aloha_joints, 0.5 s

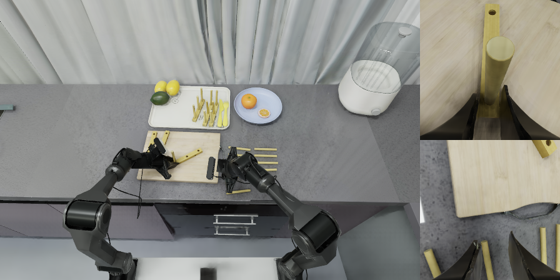R joints 36 89 -70 -2 49 -47, 303 -75 74, 38 21 -90, 93 -13 36, 24. L joints -6 94 -58 -58 44 92, 363 132 34, 35 -58 -73, -86 -51 -1, 18. Camera -137 -38 942, 56 2 -83, 0 -100 -3
[-0.097, 1.643, -1.010, -1.021, 0.766, 1.606, 0.18, 0.630, 1.545, -1.217, -0.032, 0.860, -0.815, 0.24]

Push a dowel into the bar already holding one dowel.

[-0.097, 1.643, -1.011, -1.021, 0.766, 1.606, 0.00, 0.497, 1.787, -1.515, 0.021, 1.308, -1.073, 0.23]
